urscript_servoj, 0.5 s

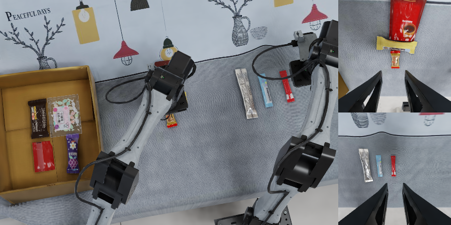R joints -30 114 107 -75 -5 -30, 363 -424 148, 17 0 -99, 0 -100 0, 32. L joints -39 134 126 -80 -1 -41, 362 -54 85, 2 -1 -100, 5 -100 1, 48. Camera 32 3 1419, 23 -4 -97, -19 -98 0
servoj([-0.5300, 1.9853, 1.8665, -1.3079, -0.0813, -0.5188]) # right
rq_move(171) # right
servoj([-0.6751, 2.3407, 2.1939, -1.4018, -0.0089, -0.7196]) # left
rq_move(131) # left

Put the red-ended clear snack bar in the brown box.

servoj([-0.6861, 2.3785, 2.1978, -1.3977, -0.0048, -0.7401]) # left
rq_move(135) # left
